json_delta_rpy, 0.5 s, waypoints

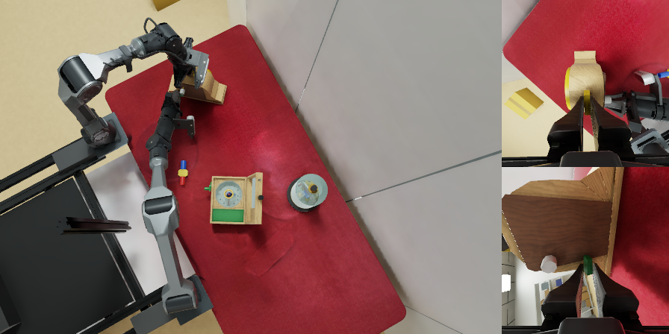R 277 319 63, 59 71 -39, -25 -29 -92, 14. L 353 326 171, 12 -9 -99, -65 -76 -1, 9. Camera 283 -223 1397, 8 14 -99, 88 -48 0

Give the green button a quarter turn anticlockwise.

{"right": {"position": {"x": 0.1, "y": 0.1, "z": 0.2}, "rotation": {"roll": 0.1, "pitch": 0.0, "yaw": 0.0}, "grip": 0.10}, "left": {"position": {"x": 1.7, "y": -3.0, "z": -0.2}, "rotation": {"roll": -0.7, "pitch": -0.1, "yaw": 0.6}, "grip": 0.00}}
